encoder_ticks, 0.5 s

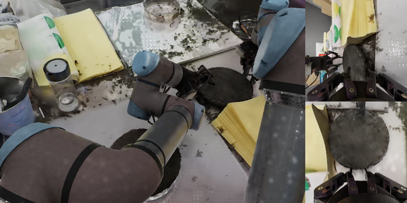R joints 52 -46 77 -120 -89 52, 659 -621 15, 0 0 -100, 100 0 0, 40. L joints 44 -21 49 -159 -122 -58, 659 -432 31, 0 -77 -64, 0 64 -77, 56. Camera 80 16 752, 62 -26 -74, -38 -92 0
2640,1522,2920,679,1030,2644,40,2543,1808,2604,243,658,1388,56

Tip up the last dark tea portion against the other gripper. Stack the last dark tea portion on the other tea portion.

2644,1518,2928,675,1031,2649,40,2550,1784,2627,205,632,1372,34
